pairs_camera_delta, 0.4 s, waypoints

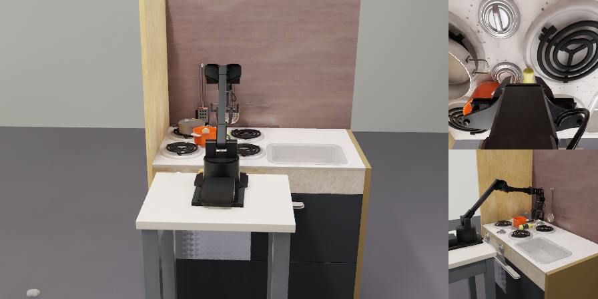R 1 -101 1932, -2 99 12, 100 2 -7, 30. Camera 623, 0 -94 -34

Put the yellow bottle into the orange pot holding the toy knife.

position x=+4 y=+6 z=-1 rotation rx=-0.7 ry=-0.5 rz=-0.1 grip=-1
